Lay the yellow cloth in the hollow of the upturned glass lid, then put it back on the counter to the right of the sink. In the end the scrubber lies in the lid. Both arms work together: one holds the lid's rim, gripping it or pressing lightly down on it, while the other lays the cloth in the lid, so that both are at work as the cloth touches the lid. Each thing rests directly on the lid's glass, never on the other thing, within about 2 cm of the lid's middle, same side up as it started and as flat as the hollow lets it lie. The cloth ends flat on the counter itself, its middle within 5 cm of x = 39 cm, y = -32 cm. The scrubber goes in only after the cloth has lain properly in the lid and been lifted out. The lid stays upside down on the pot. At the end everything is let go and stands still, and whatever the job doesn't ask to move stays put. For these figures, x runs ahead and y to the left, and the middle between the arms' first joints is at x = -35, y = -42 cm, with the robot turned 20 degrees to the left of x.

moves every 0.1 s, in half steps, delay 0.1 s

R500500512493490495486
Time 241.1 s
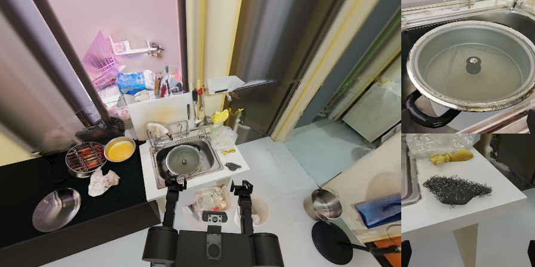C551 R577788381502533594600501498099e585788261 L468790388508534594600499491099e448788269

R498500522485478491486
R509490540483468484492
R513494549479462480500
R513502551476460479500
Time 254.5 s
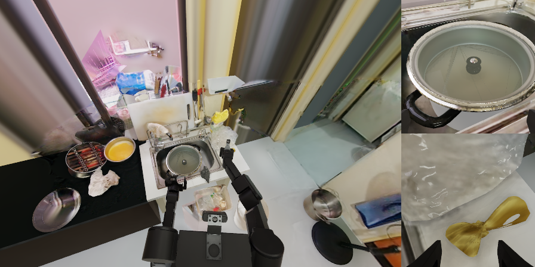C551 R558788445510567573599500486045e586748342 L468790388508534594600499491099e448788269

R495514493498500502492
R495514493498500502492
R495514493498500502492
R495514495498500502492
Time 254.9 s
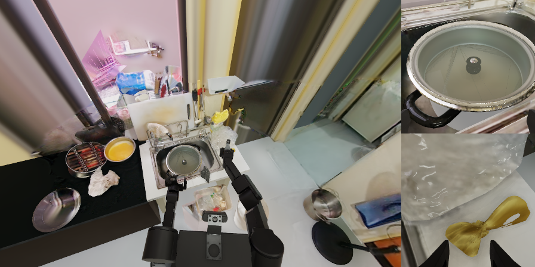C551 R558788445510567573599500486033e586748342 L468790388508534594600499491099e448788269

R494508497498500500492
R498504498500500500492
R494500499500500500492
R496500499500500500492
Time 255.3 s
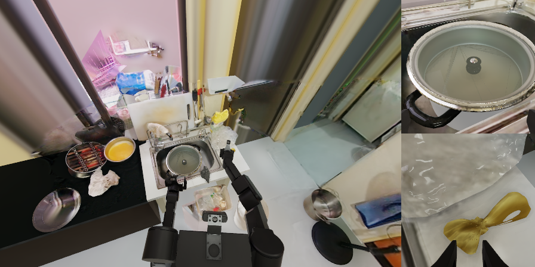C551 R558790444510568573599500486020e586749342 L468790388508534594600499491099e448788269

R494498501502498500492
R494498501500500500494
R496498499500500500495
R494498501500498500495
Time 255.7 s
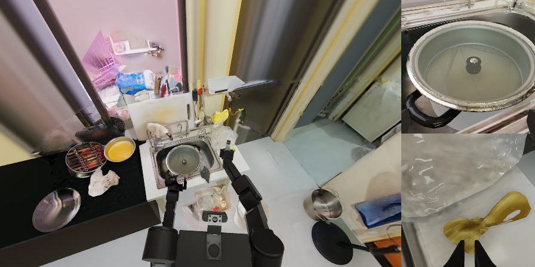C551 R558790444510568573599500486006e586749342 L468790388508534594600499491099e448788269

R496498501
R498498502
hold
hold
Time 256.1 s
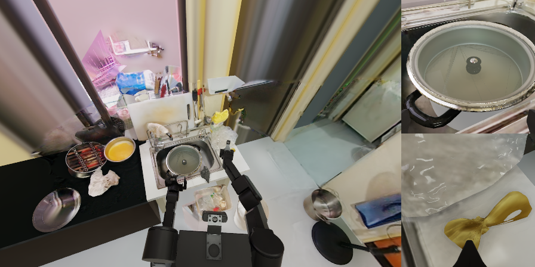C551 R558790444510568573599500486000e586749342 L468790388508534594600499491099e448788269

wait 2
R501522506498504500500
R499546514496506501500
R499562514494508501500
R509554516494510501500
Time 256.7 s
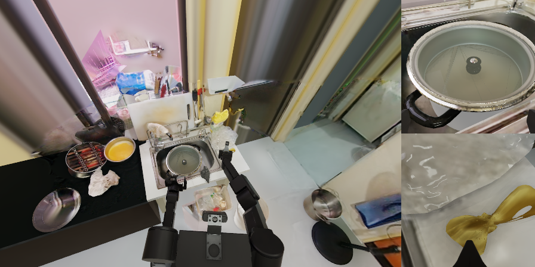C551 R556796445511569572599500485000e582749343 L468790388508534594600499491099e448788269

R514542513494508501500
R517534509496506499500
R513530505496504499500
R515536497494506501500
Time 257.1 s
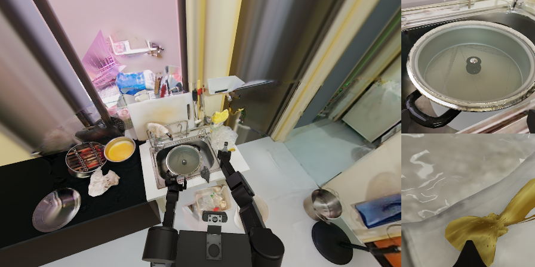C551 R556801449512569572599500483000e575745346 L468790388508534594600499491099e448788269

R513528494496504501500
R514528489494504501500
R513526486494504501500
R515526487494504501500
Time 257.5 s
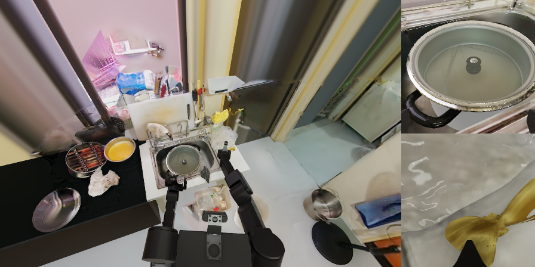C551 R556802451513568572598500482000e573743348 L468790388508534594600499491099e448788269

R518526469492492500500
R526526452490480498500
R538524440494470497500
R540520439493468497500
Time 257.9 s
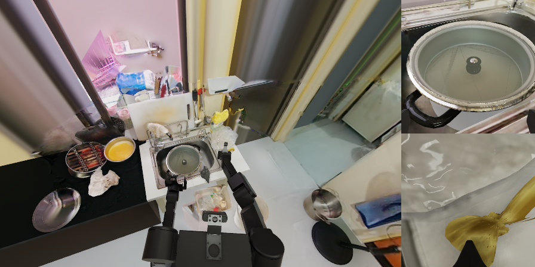C551 R556802446504571570600502492000e580747344 L468790388508534594600499491099e448788269

R536516438493466495500
R533516435493466495500
R531516435493464497500
R531516435491464496500
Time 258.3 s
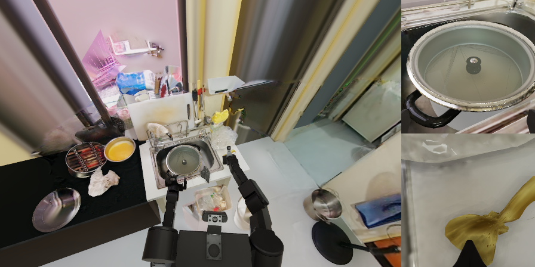C551 R560803436489574566599501516000e597752336 L468790388508534594600499491099e448788269

R534516437491468494500
R529506446497472495500
R525506456497478495500
R519506463496482497500
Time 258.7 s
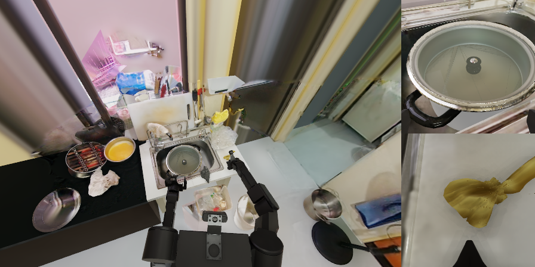C551 R565805427477577559593500536000e608752330 L468790388508534594600499491099e448788269

R513506476496490497500
R511506486
R506484491498502498500
R506460491498506498500
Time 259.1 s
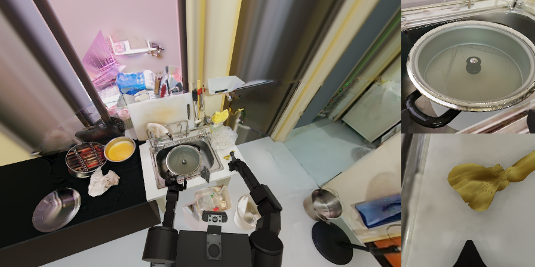C551 R566805424474579556591501541000e611751328 L468790388508534594600499491099e448788269

R503454496498518500540
R499456504500528502540
R489466506499530504540
R473474505497528504535e460524507
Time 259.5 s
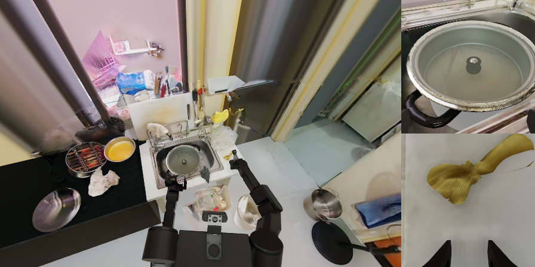C551 R570800424486582556597501523037e611752328 L468790388508534594600499491099e448788269

R466474506497528504522e453522511
R470472508499532506510
R480472508500530502500
R482470511498530502500
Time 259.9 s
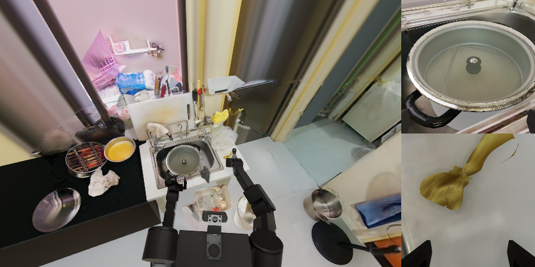C551 R568798424499585553600502498064e603755330 L468790388508534594600499491099e448788269

R483472513498532502500
R486466520500532502500
R494470519498534502500
R499476516496536499500
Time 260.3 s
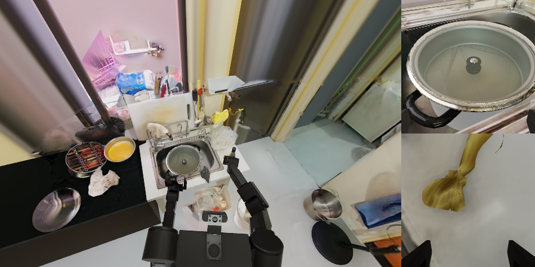C551 R566796424510587548597503474064e595755334 L468790388508534594600499491099e448788269

R497478516496534499500
R493476515496534501500
R497476514496532501500
R499478514496530499500
